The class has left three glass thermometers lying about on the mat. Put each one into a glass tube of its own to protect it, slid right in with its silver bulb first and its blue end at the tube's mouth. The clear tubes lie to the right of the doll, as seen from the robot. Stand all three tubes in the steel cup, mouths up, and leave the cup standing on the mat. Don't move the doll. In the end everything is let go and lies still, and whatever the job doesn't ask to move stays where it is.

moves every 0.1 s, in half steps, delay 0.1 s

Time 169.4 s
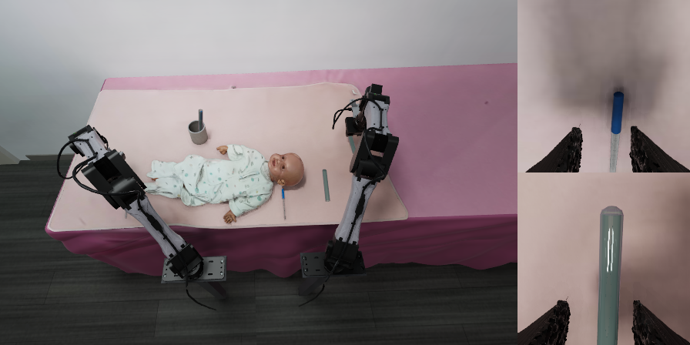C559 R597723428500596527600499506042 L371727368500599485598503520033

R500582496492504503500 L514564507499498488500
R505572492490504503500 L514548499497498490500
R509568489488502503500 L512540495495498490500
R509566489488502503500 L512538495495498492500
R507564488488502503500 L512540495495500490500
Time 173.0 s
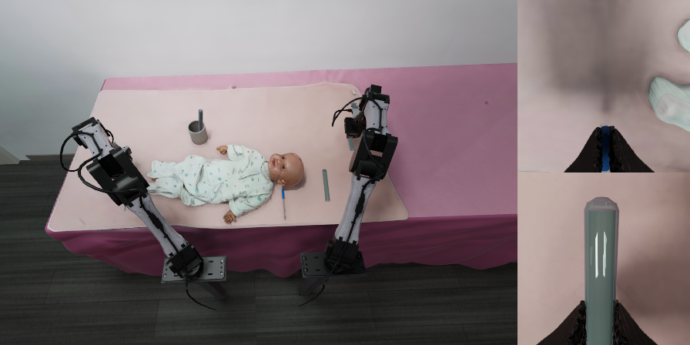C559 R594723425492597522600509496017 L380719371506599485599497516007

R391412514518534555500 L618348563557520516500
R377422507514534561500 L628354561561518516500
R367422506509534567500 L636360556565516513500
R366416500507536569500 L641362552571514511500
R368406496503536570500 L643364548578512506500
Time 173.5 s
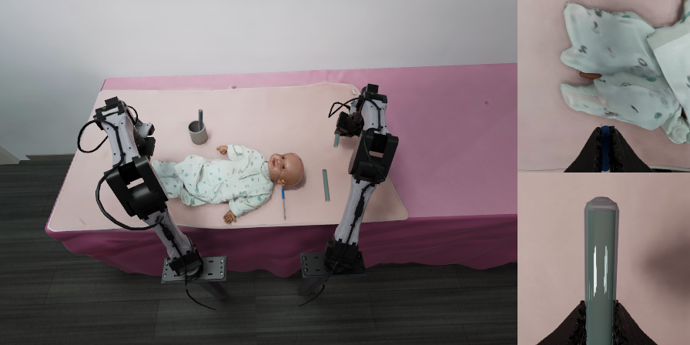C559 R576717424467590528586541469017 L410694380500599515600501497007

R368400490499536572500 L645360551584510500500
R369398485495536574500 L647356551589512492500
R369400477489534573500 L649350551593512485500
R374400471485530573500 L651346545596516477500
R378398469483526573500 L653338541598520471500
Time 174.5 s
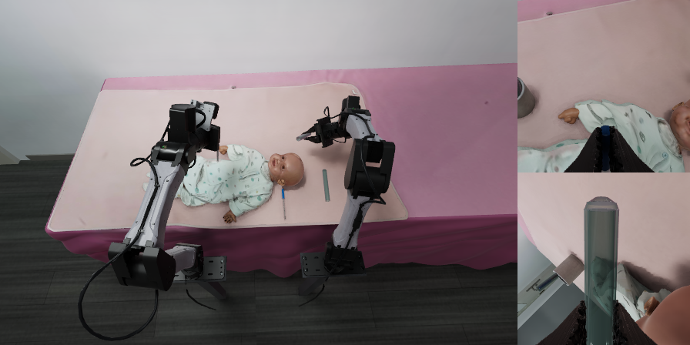C559 R540703408424558529517561423017 L475660386540551576591490459007

R414410444474506558500 L647292462598550455500
R422410444476502552500 L640316456589550458500
R428410445480498549500 L634338452581550460500
R438412445487496539500 L606362451569542465500
R446412448494494530500 L582386454556532470500
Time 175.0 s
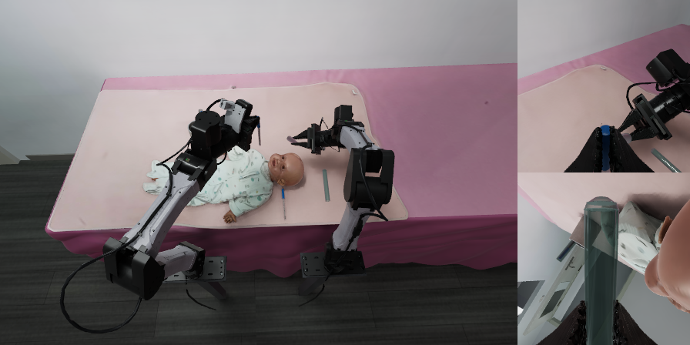C559 R529697398413542525497545411017 L506645380572514568569493428007

R455410461506492523500 L547404463544520475500
R462410471515490517500 L524412470536512479500
R471432482513490513500 L506416478529504482500
R477452488509490511500 L497424484525502484500
R479462488507490511500 L495432486523500486500
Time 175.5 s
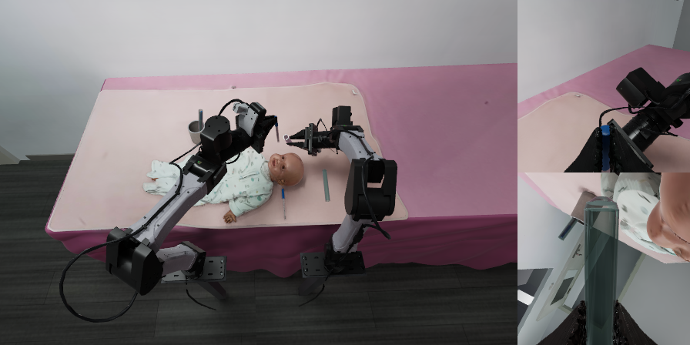C559 R525690394411538525494545411017 L513641377579504562562496422007

R479462488507490511500 L493432487523500486500
R479462488507490511500 L493434487521500485500
R479462488507490511500 L493436487521500485500
R479462488509490509500 L493442487519500487500
R479462488509490509500 L493450487517500489500
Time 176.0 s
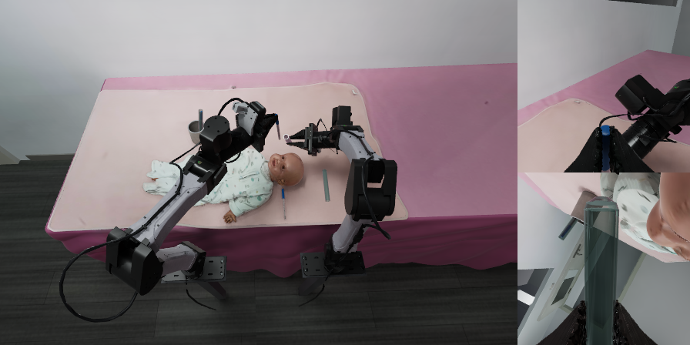C559 R525690394411538525494544410017 L513638377579500562562498421007

R483466491509490509500 L493460487513500493500
R488468495508494507500 L493468489508500495500
R496474498508496503500 L495480492504500496500
R498480502506498500500 L498490496
R500486502
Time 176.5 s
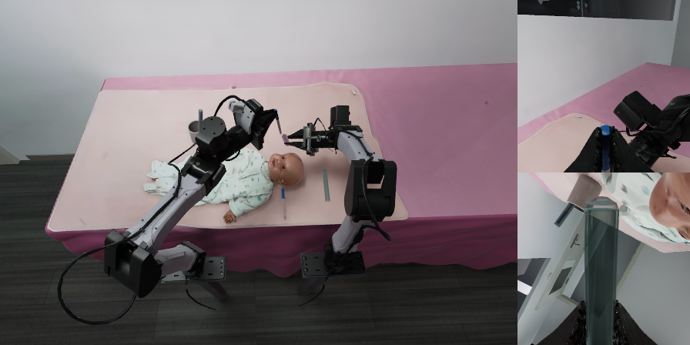C559 R523686392408533522495546411017 L512633376579493561562500421007

R500494502
hold
hold
hold
R496492502502500498500
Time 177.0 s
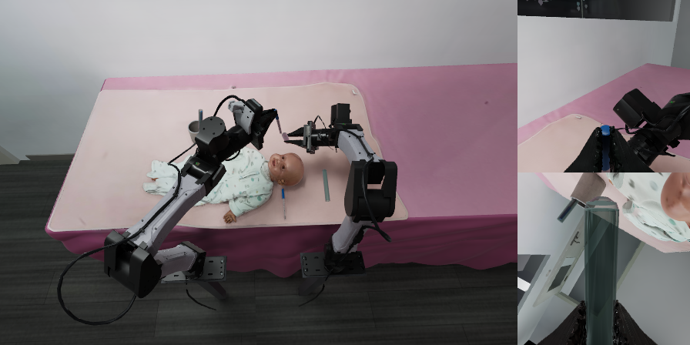C559 R523685393408533522496548412017 L512633376579493561562500421007

R492482505506498498500
R485464511512496499500
R483452515516496499500
R488468505512496499500
R492486495
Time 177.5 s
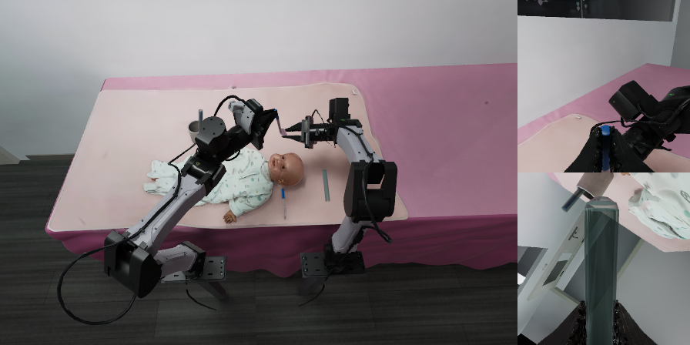C559 R520678395407531522499555416017 L513633375579493561562500421007

R499504488498500500500
R499512484
R499516484494500500500
R501520486492500499500 L500504502
R501524490490502499500
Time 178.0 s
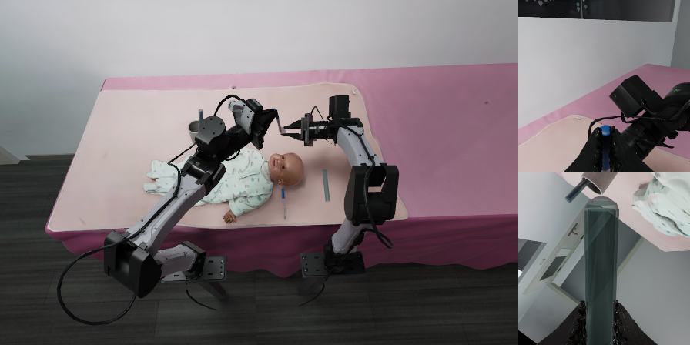C559 R519676394407530522499557418017 L513632375579493561562500421007

R501526490490502499500
R501526492492502499500
R501526492492502499500
R502520496494502500500
R502508500
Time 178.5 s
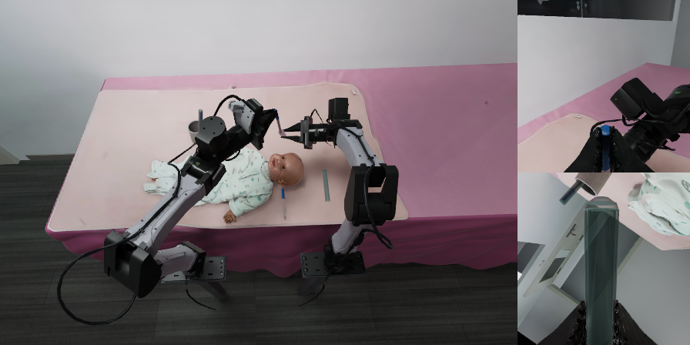C559 R519679392407531521499554416017 L513633375579493561562500421007

R502502504
R502502504
R502502504
hold
hold
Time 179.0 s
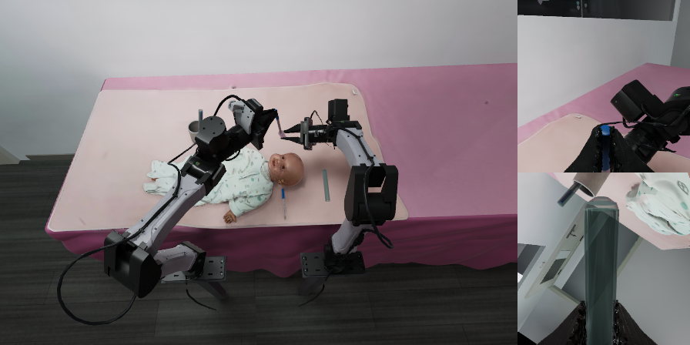C559 R519679392407531521499553415017 L513633375579493561562500421007

hold
hold
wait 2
R500498498
R500496496
R499488492504500500500
